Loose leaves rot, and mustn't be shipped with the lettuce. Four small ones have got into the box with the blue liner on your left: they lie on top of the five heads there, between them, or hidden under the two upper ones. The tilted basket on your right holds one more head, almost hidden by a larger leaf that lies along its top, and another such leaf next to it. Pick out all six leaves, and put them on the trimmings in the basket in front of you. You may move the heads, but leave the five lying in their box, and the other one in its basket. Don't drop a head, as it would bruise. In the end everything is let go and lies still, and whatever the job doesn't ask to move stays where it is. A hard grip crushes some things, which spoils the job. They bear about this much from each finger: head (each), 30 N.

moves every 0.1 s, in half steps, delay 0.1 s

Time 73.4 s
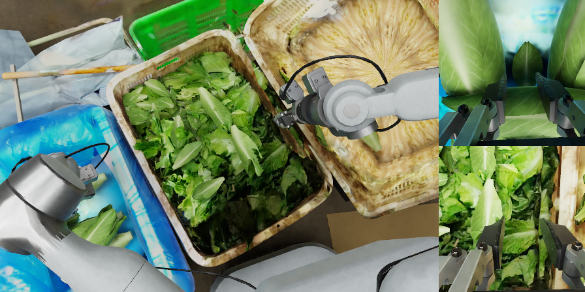C573 R537715338476592531585504553039e644613316 L383765280465590476547494412030e438615264

hold
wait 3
L491518495
L484534492
L483540487
L486534491
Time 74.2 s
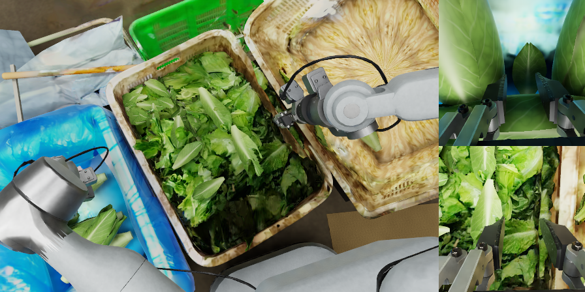C573 R537715338476592531585504553039e644613316 L381770279465591476547495412030e437621264

L489528494
L491524495
L494514498500500500470
L498504499500500500471
L499500502500500500482
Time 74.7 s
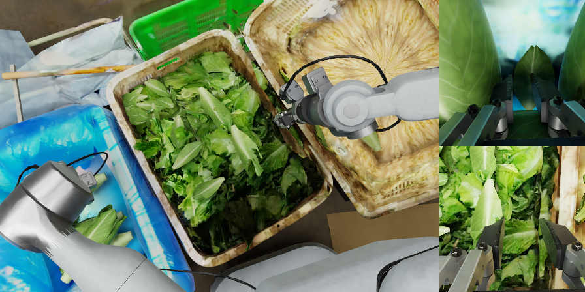C573 R537715338476592531585504553039e644613316 L379775278465590476547495412012e436626264

hold
hold
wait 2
L520490510505500491498
L538482518510500485498
L558462532514500473498
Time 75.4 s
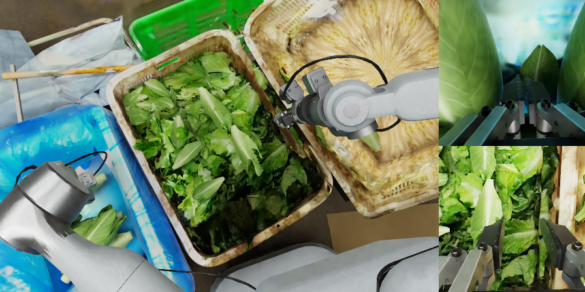C573 R537715338476592531585504553039e644613316 L381774279469592478547495412003e435624263

L576450543520500465498
L561426542519498473498
L550414531511500481498
L534416523507500488498
L520424514505500491498e498444454
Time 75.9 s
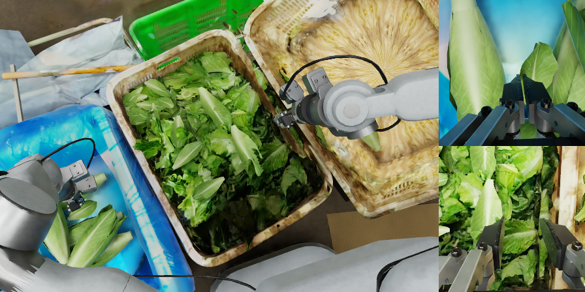C573 R537715338476592531585504553039e644613316 L396759288491599490546495411003e432609253

L511444504504500495498e496460460
L509458505
L506478502
L501492498
L500498496
